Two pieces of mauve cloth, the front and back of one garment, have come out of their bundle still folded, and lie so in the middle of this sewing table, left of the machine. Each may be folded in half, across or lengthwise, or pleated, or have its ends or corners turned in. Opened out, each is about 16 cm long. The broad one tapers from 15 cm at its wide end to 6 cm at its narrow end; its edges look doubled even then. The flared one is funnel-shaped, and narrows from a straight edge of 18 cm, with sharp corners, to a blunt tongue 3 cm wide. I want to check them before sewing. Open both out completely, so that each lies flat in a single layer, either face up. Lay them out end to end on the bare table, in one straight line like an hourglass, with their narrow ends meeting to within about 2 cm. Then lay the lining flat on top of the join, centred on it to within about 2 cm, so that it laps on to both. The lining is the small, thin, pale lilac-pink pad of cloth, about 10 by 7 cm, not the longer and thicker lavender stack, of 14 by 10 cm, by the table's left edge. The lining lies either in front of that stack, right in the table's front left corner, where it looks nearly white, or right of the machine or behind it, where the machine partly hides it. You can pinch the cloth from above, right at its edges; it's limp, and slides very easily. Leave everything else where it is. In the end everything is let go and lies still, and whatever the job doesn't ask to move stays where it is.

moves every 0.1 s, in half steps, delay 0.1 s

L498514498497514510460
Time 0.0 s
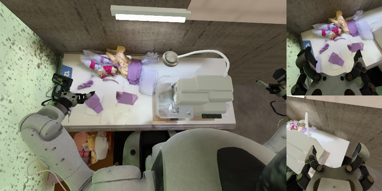C577 R654636312458531585590501544121e638654204 L436659299528557578594499467121e459645188

L498528498493526517460
L494532499491530521460e438462499
L496532499491532521460e406424480
L495540493488532523460
L496546487486532522460
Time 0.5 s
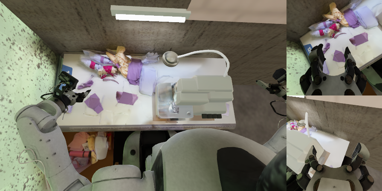C577 R654636312458531585590501544121e638654204 L436665300535565568583511446055e446635187

L498542490486532522470e414394509
L496542489486534522484e423400525
L496542489486534522495
L494542489486532522500
L495536493489532521500e462436547
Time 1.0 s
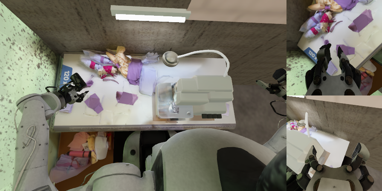C577 R654636312458531585590501544121e638654204 L435675298538578550561519423018e428613191

L495534495490532523500
L493536495490532523500
L496534497491532521500e474430563
L494532499491532521500e478438563
L489532492488532524500
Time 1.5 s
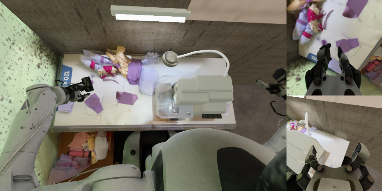C577 R654636312458531585590501544121e638654204 L434684297535588533532522408018e421600204

L492532497490530523500
L499528506493530517500
L497528504491532519500
L493528503493532521500
L493526503493532521500
